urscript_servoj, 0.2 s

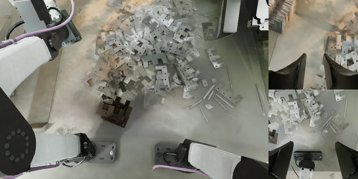R joints -11 85 110 -88 -5 -9, 268 -213 315, 47 0 -89, -1 -100 0, 87. L joints 15 91 53 3 7 -10, 422 256 112, 81 10 -58, 27 -94 21, 35. Camera 51 -7 564, 32 4 -95, 4 -100 -2
servoj([-0.1894, 1.4802, 1.9249, -1.5411, -0.0849, -0.1607]) # right
rq_move(0) # right
servoj([0.2639, 1.5915, 0.9197, 0.0466, 0.1155, -0.1806]) # left
rq_move(152) # left

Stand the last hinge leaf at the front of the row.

servoj([0.0787, 1.5276, 1.0066, -0.3519, -0.1440, -0.5537]) # left
rq_move(150) # left
